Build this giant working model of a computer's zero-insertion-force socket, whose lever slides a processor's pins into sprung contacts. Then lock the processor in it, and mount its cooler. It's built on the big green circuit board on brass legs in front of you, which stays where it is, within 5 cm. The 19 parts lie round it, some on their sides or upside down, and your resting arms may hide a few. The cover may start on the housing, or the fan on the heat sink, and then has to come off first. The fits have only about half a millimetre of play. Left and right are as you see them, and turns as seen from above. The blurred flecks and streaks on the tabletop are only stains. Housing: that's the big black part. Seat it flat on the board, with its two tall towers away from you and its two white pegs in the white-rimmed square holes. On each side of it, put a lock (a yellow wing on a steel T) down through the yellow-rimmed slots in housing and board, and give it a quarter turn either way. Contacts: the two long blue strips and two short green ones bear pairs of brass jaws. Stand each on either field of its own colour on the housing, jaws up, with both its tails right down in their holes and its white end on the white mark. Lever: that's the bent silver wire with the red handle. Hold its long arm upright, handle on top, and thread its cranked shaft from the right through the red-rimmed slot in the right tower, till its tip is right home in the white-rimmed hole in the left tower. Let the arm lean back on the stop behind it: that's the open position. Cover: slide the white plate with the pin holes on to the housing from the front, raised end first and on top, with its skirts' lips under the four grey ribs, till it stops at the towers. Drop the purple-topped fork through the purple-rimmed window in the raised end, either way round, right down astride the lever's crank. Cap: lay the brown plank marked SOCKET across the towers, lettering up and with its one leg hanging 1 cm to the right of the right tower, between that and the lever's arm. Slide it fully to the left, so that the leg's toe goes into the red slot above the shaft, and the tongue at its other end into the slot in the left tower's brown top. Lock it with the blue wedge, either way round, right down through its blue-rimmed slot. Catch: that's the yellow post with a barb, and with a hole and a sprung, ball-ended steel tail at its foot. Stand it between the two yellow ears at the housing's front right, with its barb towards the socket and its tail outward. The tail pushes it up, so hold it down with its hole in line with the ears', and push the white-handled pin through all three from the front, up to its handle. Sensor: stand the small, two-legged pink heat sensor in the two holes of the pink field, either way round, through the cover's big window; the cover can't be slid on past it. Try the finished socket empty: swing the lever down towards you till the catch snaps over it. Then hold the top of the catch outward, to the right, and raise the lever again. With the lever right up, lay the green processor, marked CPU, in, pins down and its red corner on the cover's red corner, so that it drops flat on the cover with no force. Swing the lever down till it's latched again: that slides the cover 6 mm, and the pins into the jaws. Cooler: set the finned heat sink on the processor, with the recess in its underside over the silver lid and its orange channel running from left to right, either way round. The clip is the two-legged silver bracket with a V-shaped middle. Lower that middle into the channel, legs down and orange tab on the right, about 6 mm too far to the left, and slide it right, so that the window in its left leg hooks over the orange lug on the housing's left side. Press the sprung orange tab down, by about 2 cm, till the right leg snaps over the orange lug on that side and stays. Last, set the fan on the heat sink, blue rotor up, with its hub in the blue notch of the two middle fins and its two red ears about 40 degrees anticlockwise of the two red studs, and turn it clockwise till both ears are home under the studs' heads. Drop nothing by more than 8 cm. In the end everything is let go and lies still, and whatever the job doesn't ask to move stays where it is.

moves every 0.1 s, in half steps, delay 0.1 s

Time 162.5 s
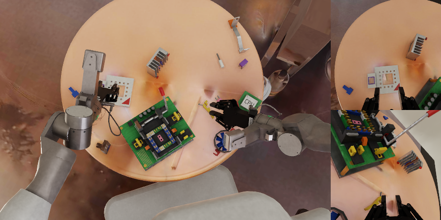C576 R528807330423550540502439579018e610702290 L454788343515579559598495481035e416717231

L460616514486494509500
L468606514488494508500
L475578511491496504500
L482556506493498503500
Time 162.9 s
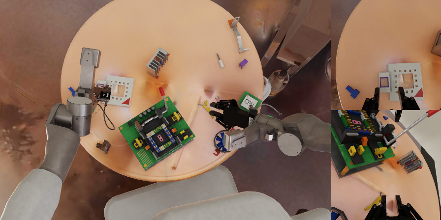C576 R528807330423550540502439579018e610702290 L447809347508585552599499486035e424718241

L489526506
L496508501
hold
hold
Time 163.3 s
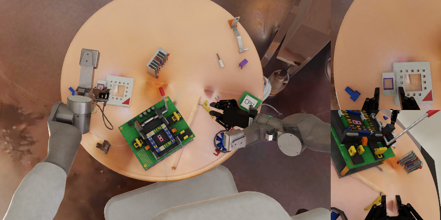C576 R528807330423550540502439579018e610702290 L445815347507586550599500487035e427717245

hold
L501504504
L503510507
L501510504
L501510504
L501510506
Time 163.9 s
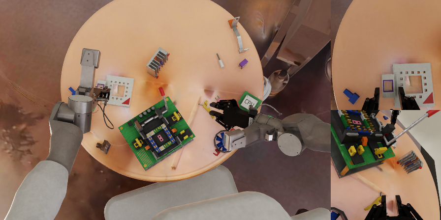C576 R528807330423550540502439579018e610702290 L445816348507586550599500486035e428717247

L501508506
L499510506
L501512506
L501510504
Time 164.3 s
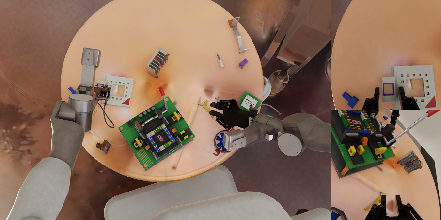C576 R528807330423550540502439579018e610702290 L445818350507586550599500486035e430717249

L501508504
L499510506
L501508504
L501506504
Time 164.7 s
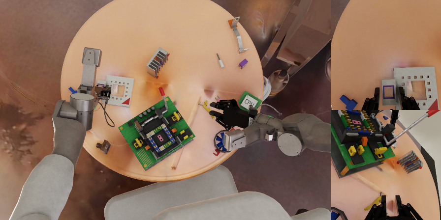C576 R528807330423550540502439579018e610702290 L445820351507586550599500486035e433717251

L500502502
L500502502
L500500500
hold
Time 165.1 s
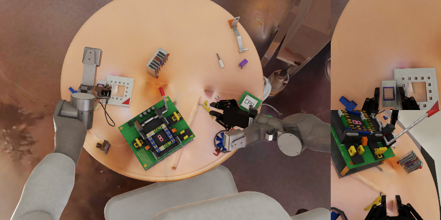C576 R528807330423550540502439579018e610702290 L445821351507586550599500486035e434717252

L500500500498500502477
L498504500498500502477
L500502502500500500485
L498502500500500500487
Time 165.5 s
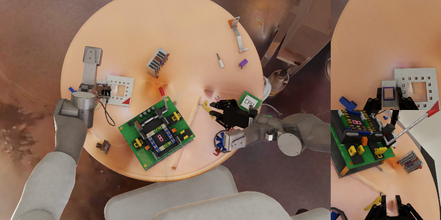C576 R528807330423550540502439579018e610702290 L446821351507587550599500486026e434716252

L498502498500500500487
L498500498500500500487
L500494498
L498490498
L498484498
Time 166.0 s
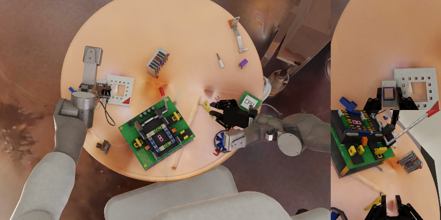C576 R528807330423550540502439579018e610702290 L446820351507586550599500486026e433717252

L498480498
L500472500
L500466500
L506450493504500499490
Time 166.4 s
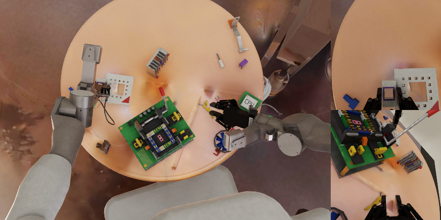C576 R528807330423550540502439579018e610702290 L446815351507587550599500486026e429717249

L513436487511502498490
L524412477515504495490
L529392472518506494490
L531382472522506495490
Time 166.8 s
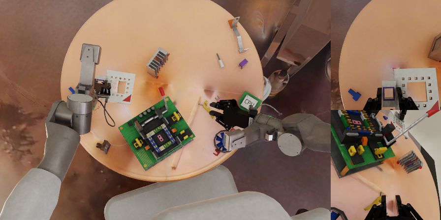C576 R528807330423550540502439579018e610702290 L449800348509582556599500485026e421717239

L531380472522506495490
L534384467522506495490
L532384468522506495490e480500432
L549400453533510491490e484500415
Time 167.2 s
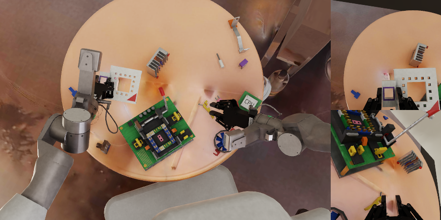C576 R528807330423550540502439579018e610702290 L455776343514572568598499481027e413716225

L562414440543510489490
L579464413541518491490
L591494405537524492490
L591518401507534506490
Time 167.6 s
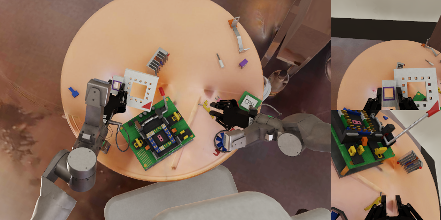C576 R528807330423550540502439579018e610702290 L468760332525546585596501471027e409714210

L589518405482542518490
L576512425472546525490
L568522435468544526490
L557552447468540526490
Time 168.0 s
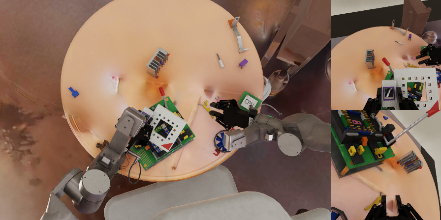C576 R528807330423550540502439579018e610702290 L484766313542561567582506443027e406711209

L557576453470538524490
L548598457472532523490
L544604460477530520490e536526559
L534590467480524516490e534522549
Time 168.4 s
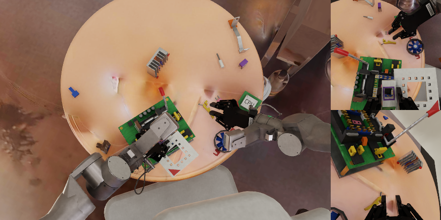C576 R528807330423550540502439579018e610702290 L495782303544580541564504423027e409713221

L526576473483518513490
L512546492492510507490
L499530504
L494518509
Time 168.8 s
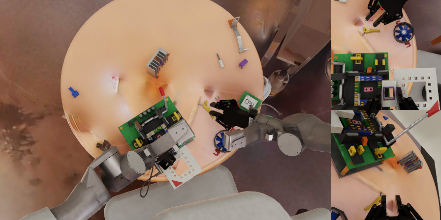C576 R528807330423550540502439579018e610702290 L500795299542586528555501416027e414716228

L497512505
L499506504
hold
hold
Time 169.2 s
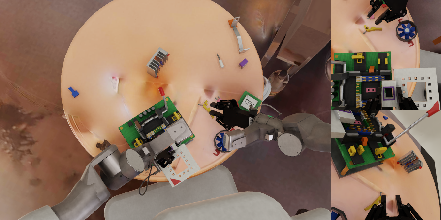C576 R528807330423550540502439579018e610702290 L499797300542586528555501416027e414716228

hold
L500502502
L497504503
L497504505
L497502505
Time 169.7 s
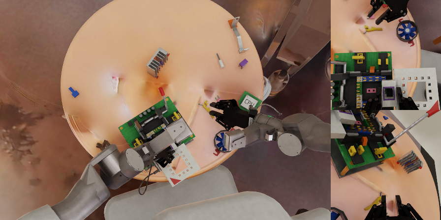C576 R528807330423550540502439579018e610702290 L499798300542586528555501416027e414716229

hold
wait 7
L498500502
L497500503
L495500505
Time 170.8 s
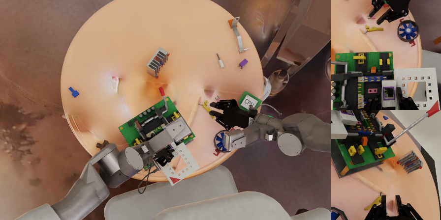C576 R528807330423550540502439579018e610702290 L498798301542586528554501416027e414716229

L495500505
L497500505
L495500505
L497500503
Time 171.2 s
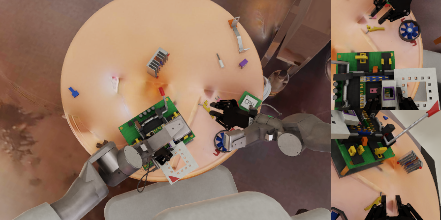C576 R528807330423550540502439579018e610702290 L498798302542586528554501416027e414716230

L497500503
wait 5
L497500503
L494500507
L491500512
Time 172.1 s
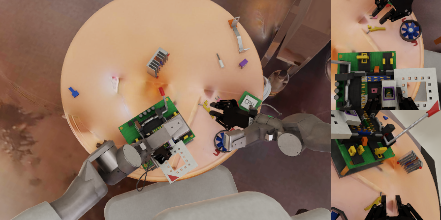C576 R528807330423550540502439579018e610702290 L497798303542586528554501416027e414716230

L494500511
L491500514
L491500514
L491498512
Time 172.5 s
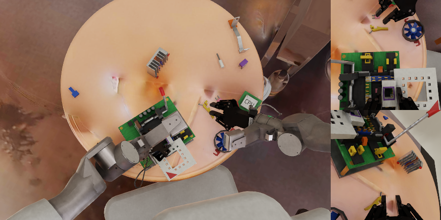C576 R528807330423550540502439579018e610702290 L496798305542586528554501416027e414715231

L492500510
L491500512
L491500514
L491500514
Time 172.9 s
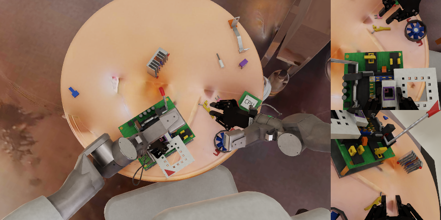C576 R528807330423550540502439579018e610702290 L495798306542586528554500416027e414715232

L491500514
L492500510
L494498507
L497500503
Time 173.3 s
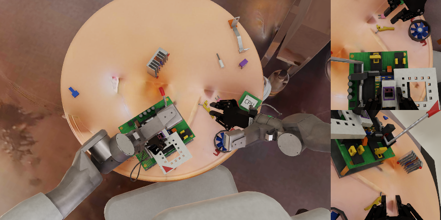C576 R528807330423550540502439579018e610702290 L493798309542586528554501416027e413714233

L497500503
L497500503
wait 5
L498500502
L494500507
L492500510
L491500512
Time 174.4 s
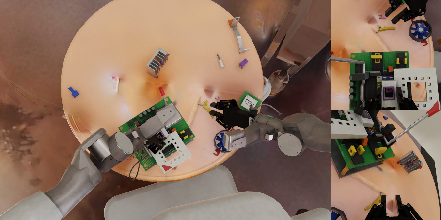C576 R528807330423550540502439579018e610702290 L493798309542586528554500416027e413714234

L491500512
L491500512
L491500512
L491500512
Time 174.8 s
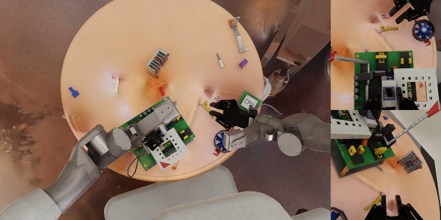C576 R528807330423550540502439579018e610702290 L491798312542586528554500416027e413713235

L491500512
L492500510
L494500509
L494500509
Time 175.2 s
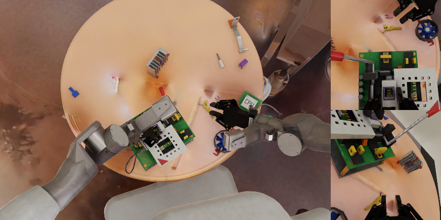C576 R528807330423550540502439579018e610702290 L490798314542586528554500416027e413713236

L494500509
L495500505
L497500503
L497500505
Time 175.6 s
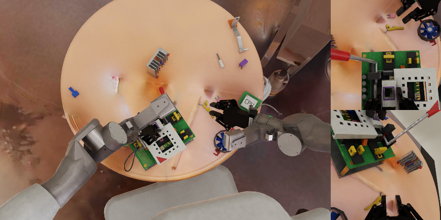C576 R528807330423550540502439579018e610702290 L489798315542586528554501416027e413712237

L495500505
L495500505
L497500503
hold
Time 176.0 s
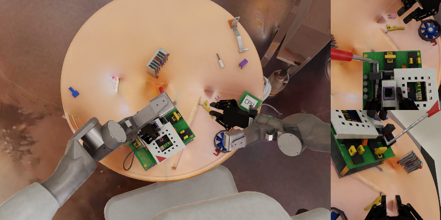C576 R528807330423550540502439579018e610702290 L489798316542586528554500416027e413712237

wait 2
L498500502
hold
L494500507
L492500510
L491500512
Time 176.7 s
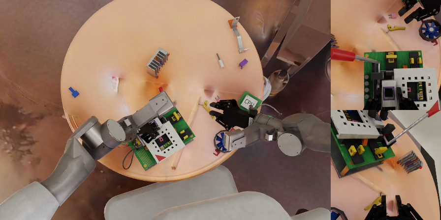C576 R528807330423550540502439579018e610702290 L488798316542586528554500416027e413712238

L491500512
L491500514
L491498512
L492498510
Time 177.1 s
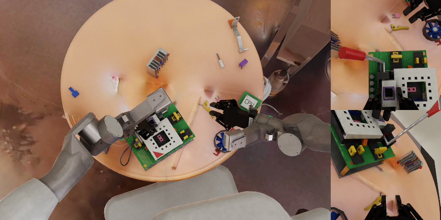C576 R528807330423550540502439579018e610702290 L486798319542586528554500416027e413712239

L494500511
L494500511
L494500507
L497500503
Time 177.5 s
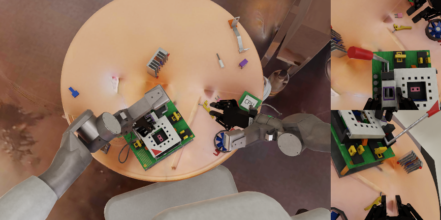C576 R528807330423550540502439579018e610702290 L485798320542586528554501416026e413711240

L497498503
L500498502
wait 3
L498498502500500500514
L498498502500500500506
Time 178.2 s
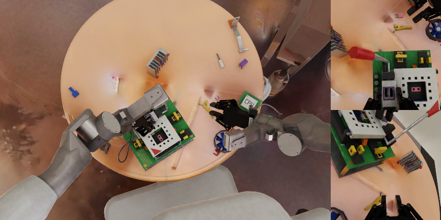C576 R528807330423550540502439579018e610702290 L485798321542586528554500416027e413711240

hold
L501502496
L501502496
L501502496
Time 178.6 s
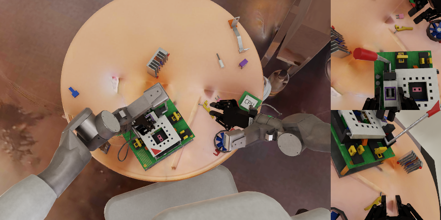C576 R528807330423550540502439579018e610702290 L485797321542586528555501416032e413711240

L499502496
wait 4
R509500514493510496518 L498496498
R520502529483520494518 L497490495
R532500548475530492512 L495484495
R540500558470536489500 L493480496
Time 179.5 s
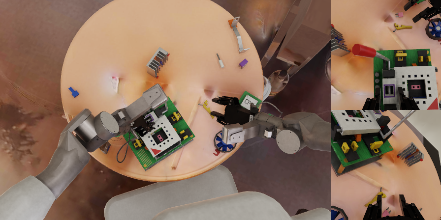C576 R531809332430557543508447584034e611700290 L484797320542586528554501416032e412710239

R540496562468538489500 L491478496
R538494562469538491500 L491478496
R535494563469538491500 L487462487
R538496562468538489500 L480448477500502498500
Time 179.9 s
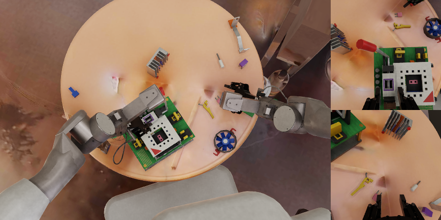C576 R540810343448573543529467590035e613696292 L482793318542587528555500416032e409708237

R537494565470538489500 L459450452502508498500
R537494565470538489500 L442462430502512500500
R537498565470538489500 L433500422500512502500
R534496567470538489500e469510520 L440530421498512502500
